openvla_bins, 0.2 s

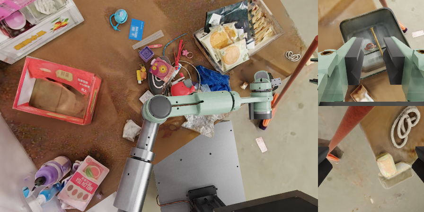R 648 -153 949, -13 -24 96, -13 -96 -26, 75. L 447 -90 935, 47 -10 88, 22 97 -1, 21. Camera 960, 9 -2 -100

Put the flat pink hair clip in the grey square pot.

128 128 128 128 128 128 255 128 129 128 128 128 128 73
